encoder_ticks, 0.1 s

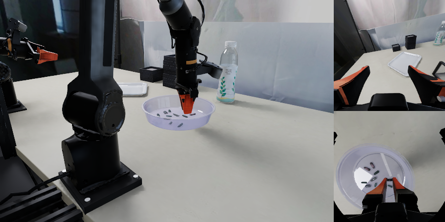R joints 16 104 -60 0 47 48, 325 -246 53, 7 2 -100, -62 -78 -6, 18. L joints -2 0 -1 3 16 6, 170 294 177, 98 3 -21, -1 -98 -17, 100. Camera -194 -637 289, 69 63 -36, 67 -74 0
2229,3231,1366,2044,2587,2598,18,2029,2051,2039,2080,2227,2116,100

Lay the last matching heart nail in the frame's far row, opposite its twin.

2290,3154,1400,2076,2592,2417,14,2029,2051,2039,2080,2227,2116,100
